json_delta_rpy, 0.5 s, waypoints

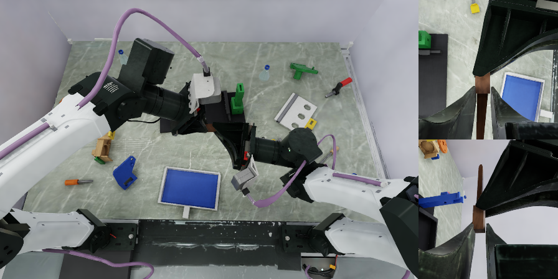R 246 -15 211, 16 99 5, 16 -7 98, 12. L 249 13 225, 5 -81 -58, -99 -11 6, 16. Camera 1 -1 720, 39 1 -92, 1 -100 0

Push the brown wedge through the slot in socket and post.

{"right": {"position": {"x": -0.3, "y": -0.2, "z": -1.9}, "rotation": {"roll": 0.0, "pitch": 0.7, "yaw": 0.0}, "grip": 0.00}, "left": {"position": {"x": 0.0, "y": 0.1, "z": 0.1}, "rotation": {"roll": -0.5, "pitch": 0.0, "yaw": 0.0}, "grip": 0.40}}
